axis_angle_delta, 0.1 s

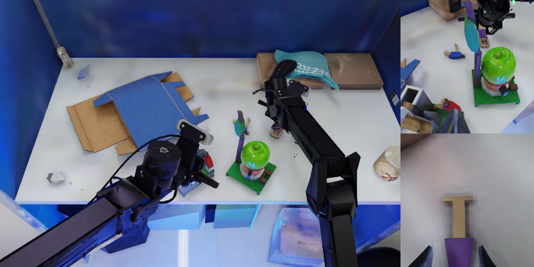R 617 -314 43, 53 -40 -75, -60 -80 -1, 35. L 375 -23 223, 68 -56 -47, -63 -77 1, 0. Camera -6 3 854, 57 -3 -82, -6 -100 0

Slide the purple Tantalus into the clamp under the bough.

right position: 0.1 -0.2 -0.1; rotation: -0.86 -0.52 -0.02 0.2; gripper: 3.4
left rotation: -0.41 0.28 -0.87 0.1
